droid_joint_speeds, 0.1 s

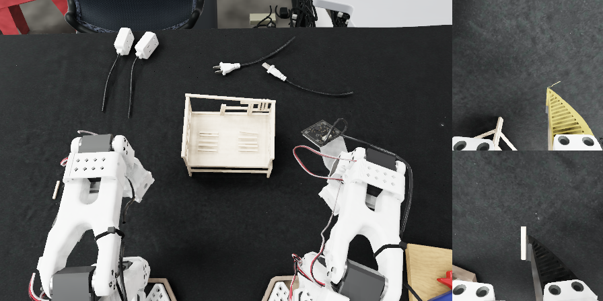R joints 25 -22 40 71 -33, 140 -183 52, 3 -1 -100, 51 -86 2, 3. L joints -4 -23 32 79 61, 157 133 71, 3 0 -100, 49 87 2, 17. Camera -10 -7 545, 43 -1 -90, -1 -100 0

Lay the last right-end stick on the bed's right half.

[-1.20, -0.03, -0.23, 0.28, -0.13, 1.00, -1.36, 1.21, -0.95, -0.27, -0.55, 0.84]
